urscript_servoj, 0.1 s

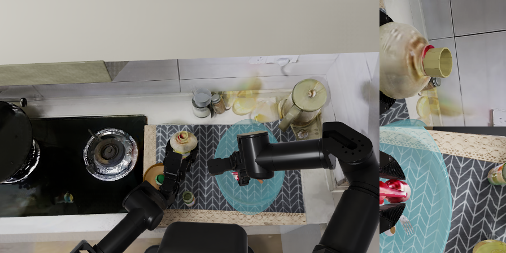R joints -93 -35 124 -112 -45 55 23, 366 -159 130, 1 0 -100, 99 14 0, 37. L joints -7 25 -45 -99 29 13 28, 496 40 153, 89 -26 -38, -29 -96 -1, 62. Camera 52 13 1381, 38 1 -92, -3 -100 -2
servoj([-1.6176, -0.6076, 2.1555, -1.9566, -0.7914, 0.9613, 0.4068]) # right
rq_move(165) # right
servoj([-0.1199, 0.4355, -0.7782, -1.7227, 0.5002, 0.2282, 0.4960]) # left
rq_move(105) # left

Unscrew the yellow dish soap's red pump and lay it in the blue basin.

servoj([-1.5661, -0.5982, 2.1796, -1.9056, -0.7618, 0.9275, 0.3866]) # right
rq_move(255) # right
servoj([-0.1272, 0.4393, -0.7672, -1.7138, 0.5216, 0.2341, 0.4755]) # left
rq_move(202) # left
